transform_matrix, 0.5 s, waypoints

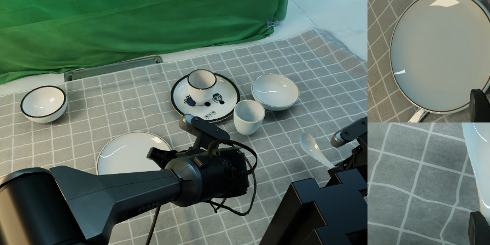R 171 -299 60, 44 16 -88, 31 -95 -2, 14. L 239 46 99, 56 24 -80, -41 -76 -51, 23. Camera -92 109 661, 61 -16 -77, -26 -97 0
right matrix: 0.840 0.313 0.442 0.171 0.269 -0.950 0.161 -0.299 0.470 -0.016 -0.882 0.060; gripper: 0.014
left matrix: 0.725 -0.407 0.556 0.239 -0.609 -0.756 0.241 0.046 0.322 -0.513 -0.795 0.099; gripper: 0.023

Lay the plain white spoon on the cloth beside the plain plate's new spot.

right matrix: 0.839 0.289 0.462 0.165 0.252 -0.957 0.141 -0.308 0.483 -0.002 -0.876 0.022; gripper: 0.000
left matrix: 0.329 -0.647 0.688 0.201 -0.944 -0.217 0.248 0.074 -0.011 -0.731 -0.682 0.060; gripper: 0.022
